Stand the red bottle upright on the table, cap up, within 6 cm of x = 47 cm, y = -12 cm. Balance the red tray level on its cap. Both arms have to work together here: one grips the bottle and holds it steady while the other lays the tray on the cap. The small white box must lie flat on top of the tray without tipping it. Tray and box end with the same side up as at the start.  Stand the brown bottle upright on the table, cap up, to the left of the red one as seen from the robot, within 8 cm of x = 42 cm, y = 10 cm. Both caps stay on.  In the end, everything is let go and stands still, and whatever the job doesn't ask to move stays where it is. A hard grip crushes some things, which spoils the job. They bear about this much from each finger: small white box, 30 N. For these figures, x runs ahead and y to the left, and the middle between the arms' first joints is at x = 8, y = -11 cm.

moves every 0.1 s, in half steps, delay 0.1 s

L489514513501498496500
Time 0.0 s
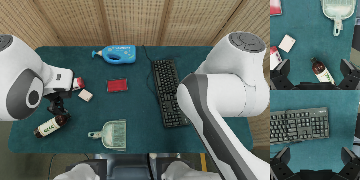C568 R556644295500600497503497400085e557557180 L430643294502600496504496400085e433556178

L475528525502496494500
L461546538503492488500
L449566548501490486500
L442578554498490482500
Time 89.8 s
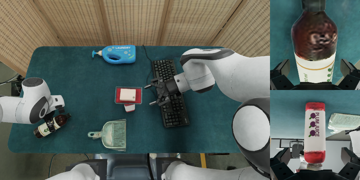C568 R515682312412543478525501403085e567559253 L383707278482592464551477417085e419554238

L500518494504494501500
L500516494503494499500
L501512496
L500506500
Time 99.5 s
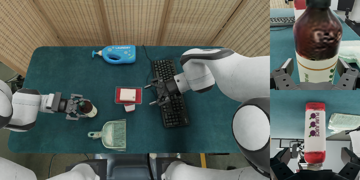C568 R515682312412542478525501403085e567559253 L436695299594534496495501400084e411566258

L481482494
L455470495
L432460492
L439464486497504497500
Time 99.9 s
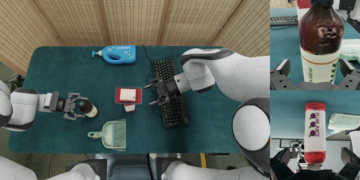C568 R515682312412542478525501403085e567559253 L432693301594535498497502400085e410566257

L434462482495506496500
L437464479493506495500
L442464479493508495500
L457472479493508497500
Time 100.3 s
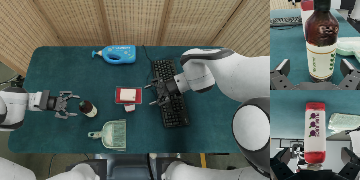C568 R515682312412542478525501403085e567559253 L422690302594534499498504400085e408566256

L463474479491508496500
L468474477491508496500
L471474476491508496500
L471476476491508496500
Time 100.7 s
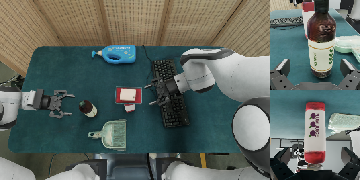C568 R515682312412542478525501403085e567559253 L417688302594534499498505400085e406567256

L474476474491508496500
L480478475489506496500
L482478476488506497500
L482478476488506497500
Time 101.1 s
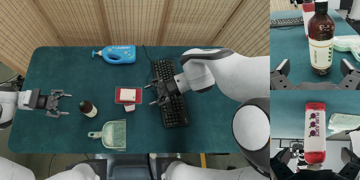C568 R515682312412542478525501403085e567559253 L414687302594534499498504400085e405567256

L480476475490508498500
L482478474491508496500
L487480473491508496500
L491482473491506496500
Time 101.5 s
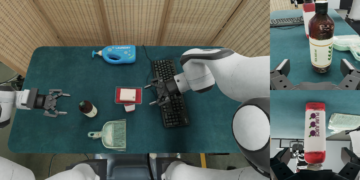C568 R515682312412542478525501403085e567559253 L412686302594535499497504400085e405567256

L494484472491506496500
L496482473491506496500
L495484479493506497500
L498488488494504500500
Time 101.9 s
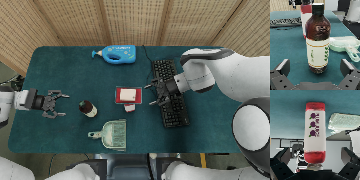C568 R515682312412542478525501403085e567559253 L411685300594533496496501400085e404567256

L501492496
L504494500
L506494500
L504496500
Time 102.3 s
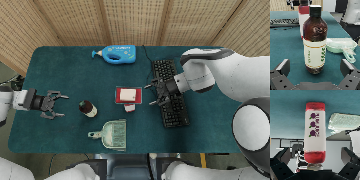C568 R515682312412542478525501403085e567559253 L412685299594533494494499400085e403567256

L501496498
L501496498
L501496498
hold
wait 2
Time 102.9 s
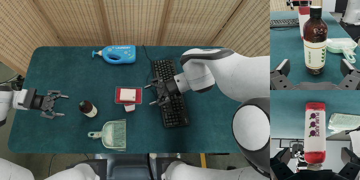C568 R515682312412542478525501403085e567559253 L411684300594533494494500400085e404567255

L501502496
L503502497
L501502496
hold
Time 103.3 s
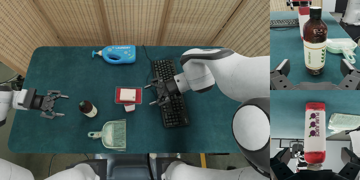C568 R515682312412542478525501403085e567559253 L412684299594533494494500400085e404567255

hold
hold
hold
hold
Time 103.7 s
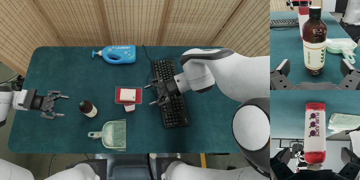C568 R515682312412542478525501403085e567559253 L412684299594533495494500400085e404567255

hold
hold
hold
hold
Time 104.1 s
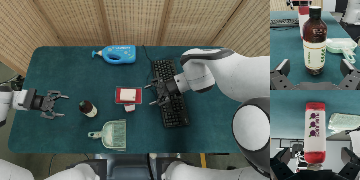C568 R515682312412542478525501403085e567559253 L412684299594533495494500400085e404567255

hold
hold
hold
hold
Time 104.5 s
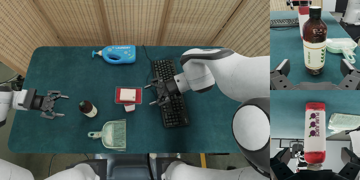C568 R515682312412542478525501403085e567559253 L412684299594533495494500400085e404567255

hold
hold
hold
hold
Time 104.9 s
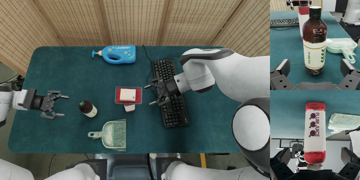C568 R515682312412542478525501403085e567559253 L412684299594533495494500400085e404567255

done
